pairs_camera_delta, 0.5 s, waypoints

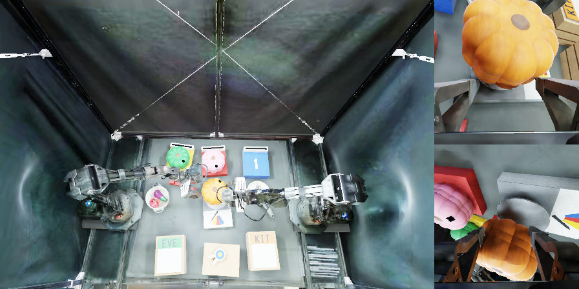R 50 230 1130, -58 8 81, -3 99 -12, 62. L -73 220 1129, 74 48 47, 1 69 -72, 65. Camera 1244, 1 -44 -90

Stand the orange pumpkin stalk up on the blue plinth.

R: position x=+4 y=-28 z=-18 rotation rx=+0.0 ry=-4.1 rz=+0.6 grip=-1 | L: position x=+27 y=-15 z=-10 rotation rx=-0.7 ry=+1.6 rz=-0.8
